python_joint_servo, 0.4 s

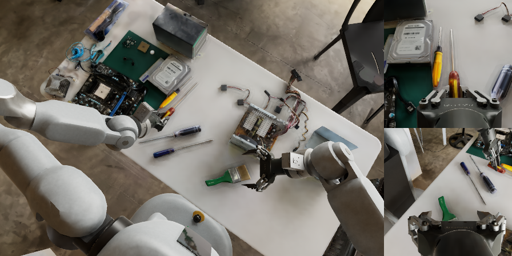R joints 7 47 -63 98 29 -10 -65, 334 -15 152, -34 54 -77, 85 53 0, 95. L joints 15 -6 78 -119 -89 2 -33, 368 327 17, 58 -7 -81, -11 -99 0, 22. Camera 139 45 1148, 21 15 -97, 58 -81 0
right.servo_j([0.127, 0.825, -1.106, 1.713, 0.511, -0.166, -1.142])
right.gripper.move(0.095)
left.servo_j([0.265, -0.100, 1.353, -2.085, -1.553, 0.029, -0.573])
left.gripper.move(0.022)

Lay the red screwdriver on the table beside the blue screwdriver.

left.servo_j([0.244, -0.039, 1.339, -2.145, -1.564, 0.075, -0.574])
left.gripper.move(0.000)
